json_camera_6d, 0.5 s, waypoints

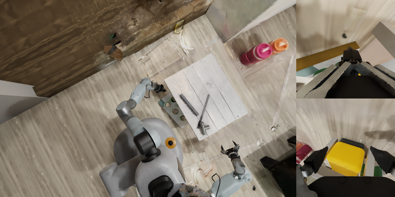R 682 382 1280, 8 -50 86, -80 49 35, 92. L 180 -73 1473, 68 20 70, 60 -70 -38, 0. Camera 1501, 0 -5 -100
{"right": {"position": [0.682, 0.382, 1.280], "rotation": [0.595, 0.719, 0.359, -0.800, 0.487, 0.352], "gripper": 0.092}, "left": {"position": [0.180, -0.073, 1.473], "rotation": [-0.418, -0.684, 0.597, 0.599, -0.702, -0.385], "gripper": 0.000}}

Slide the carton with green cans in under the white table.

{"right": {"position": [0.682, 0.382, 1.280], "rotation": [0.595, 0.719, 0.359, -0.800, 0.487, 0.351], "gripper": 0.092}, "left": {"position": [0.076, 0.037, 1.461], "rotation": [-0.252, -0.806, 0.536, 0.607, -0.563, -0.561], "gripper": 0.000}}
